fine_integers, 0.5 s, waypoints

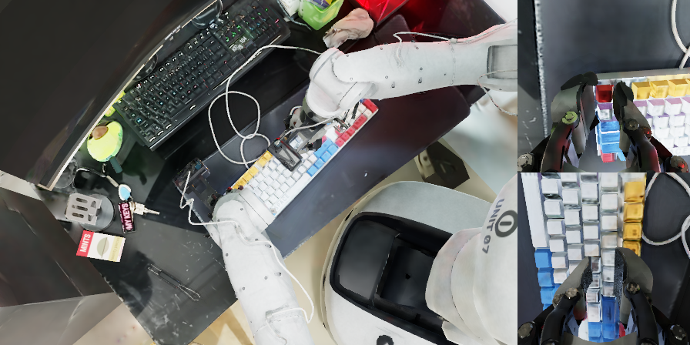R 414 -116 48, 16 42 -89, 94 -35 1, 21. L 507 47 40, 28 -21 -94, -40 -91 9, 15. Camera 379 167 1120, 7 -19 -98, -92 -39 0
41382,-11631,4754,-23200,-16135,-5611,2091,50721,4692,4016,28900,-5799,4869,1453

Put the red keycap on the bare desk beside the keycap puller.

41198,-11709,4754,-23294,-16155,-5386,2252,51538,10466,8016,28821,-5925,4862,0
